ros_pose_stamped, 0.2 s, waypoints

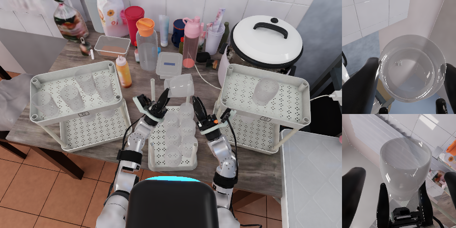R 386 -83 336, 79 44 42, 56 -25 -79, 77. L 426 4 332, 55 -48 68, -68 20 70, 58. Camera -4 6 907, 51 -1 -86, 1 -100 2
right_pose: {position: {x: 0.3856, y: -0.0835, z: 0.3357}, orientation: {x: -0.520, y: 0.146, z: -0.596, w: 0.594}}
right_gripper: {position: 0.0766}
left_pose: {position: {x: 0.4262, y: 0.0039, z: 0.3316}, orientation: {x: 0.387, y: 0.110, z: 0.499, w: 0.767}}
left_gripper: {position: 0.0580}

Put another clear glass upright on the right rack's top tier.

right_pose: {position: {x: 0.3848, y: -0.0816, z: 0.3365}, orientation: {x: -0.518, y: 0.144, z: -0.594, w: 0.598}}
right_gripper: {position: 0.0780}
left_pose: {position: {x: 0.4246, y: 0.0027, z: 0.3353}, orientation: {x: 0.381, y: 0.104, z: 0.502, w: 0.769}}
left_gripper: {position: 0.0439}
